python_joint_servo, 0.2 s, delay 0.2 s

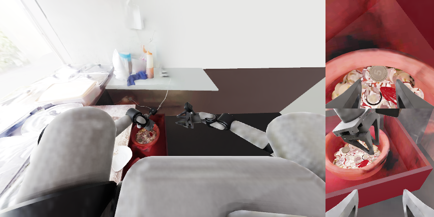R joints -2 61 -28 -127 26 11 -38, 435 -39 36, 22 87 -44, 97 -25 -1, 45. L joints -8 47 -31 -119 39 61 4, 463 144 -74, 36 -24 -90, -58 -82 -1, 35. Torso joints 694. Base. Camera 64 58 513, 70 0 -71, 0 -100 0
right.servo_j([-0.042, 1.069, -0.489, -2.225, 0.452, 0.194, -0.656])
right.gripper.move(0.045)
left.servo_j([-0.137, 0.815, -0.536, -2.078, 0.679, 1.066, 0.068])
left.gripper.move(0.035)
torso.move(0.694)
base.move(0.000, 0.000, 0.000)

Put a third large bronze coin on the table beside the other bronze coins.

right.gripper.move(0.046)
left.servo_j([-0.129, 0.794, -0.542, -2.031, 0.635, 1.044, 0.044])
left.gripper.move(0.034)
